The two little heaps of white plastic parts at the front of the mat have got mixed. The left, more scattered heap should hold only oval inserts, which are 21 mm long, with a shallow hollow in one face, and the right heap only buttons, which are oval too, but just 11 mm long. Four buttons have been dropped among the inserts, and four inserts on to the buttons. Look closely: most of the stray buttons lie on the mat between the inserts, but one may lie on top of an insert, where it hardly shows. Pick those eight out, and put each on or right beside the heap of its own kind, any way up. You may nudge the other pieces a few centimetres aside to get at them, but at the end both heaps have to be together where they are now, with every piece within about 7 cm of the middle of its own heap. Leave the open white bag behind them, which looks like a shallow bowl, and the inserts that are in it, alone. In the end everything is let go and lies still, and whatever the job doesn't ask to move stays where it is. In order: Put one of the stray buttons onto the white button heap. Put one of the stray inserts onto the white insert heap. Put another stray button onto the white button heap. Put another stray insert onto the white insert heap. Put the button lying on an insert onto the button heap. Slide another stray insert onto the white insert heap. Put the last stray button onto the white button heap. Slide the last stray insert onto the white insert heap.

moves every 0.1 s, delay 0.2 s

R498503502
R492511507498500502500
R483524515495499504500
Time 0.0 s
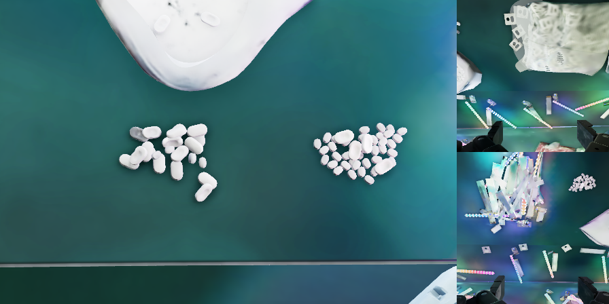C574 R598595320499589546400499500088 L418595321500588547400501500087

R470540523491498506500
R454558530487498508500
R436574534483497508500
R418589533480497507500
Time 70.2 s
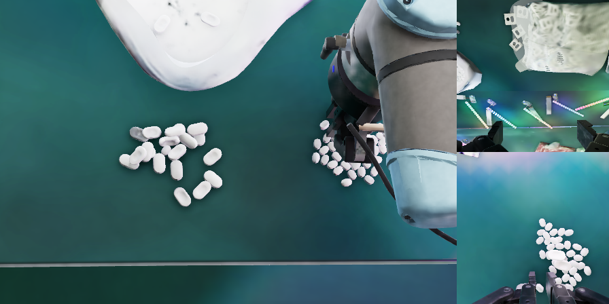C574 R545694312500600500497500400014 L418595321500588547400501500087

hold
hold
R500496501
R500492501
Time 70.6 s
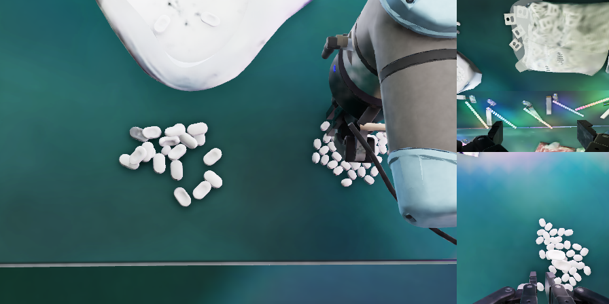C574 R545694312499600500497500400014 L418595321500588547400501500087

R502490500500500499524
R505489498500500499524
R508492496500500499524
R511494495500500500524
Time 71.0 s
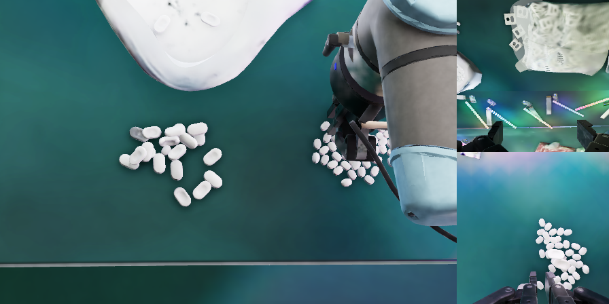C574 R545692312500600499497499400014 L418595321500588547400501500087

R512497495500500500513
R512499493
R511500494
R510501494
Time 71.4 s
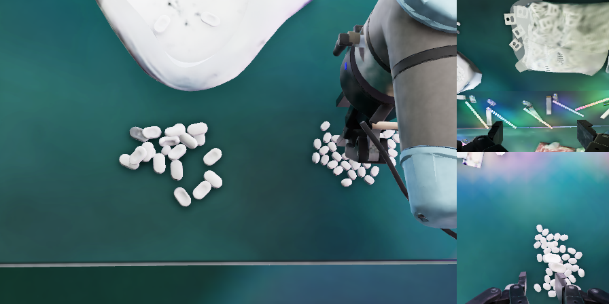C574 R547691311500600500497500400038 L418595321500588547400501500087

R510501494
R509501495
R508501495
R507501496
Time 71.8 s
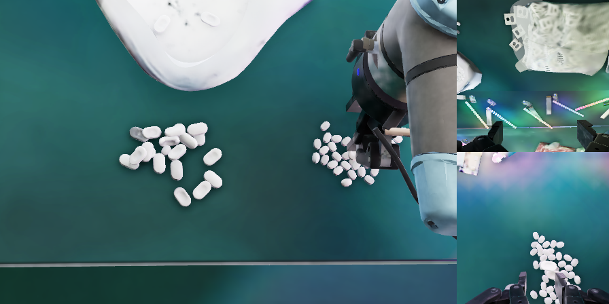C574 R550690309500600500497500400038 L418595321500588547400501500087

R506501496
R506501496
R505501496
R505502497
